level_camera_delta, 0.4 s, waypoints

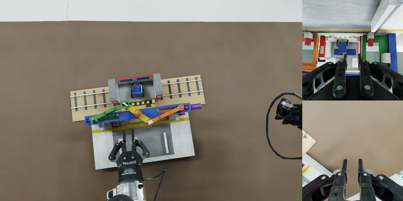R 399 614 41, 0 100 0, 81 0 -59, 20. L -69 735 -7, -10 44 89, -99 2 -12, 26. Camera 873, 1 99 15, 100 -1 0

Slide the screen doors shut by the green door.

R500500500500500500499 L417478474493499502499
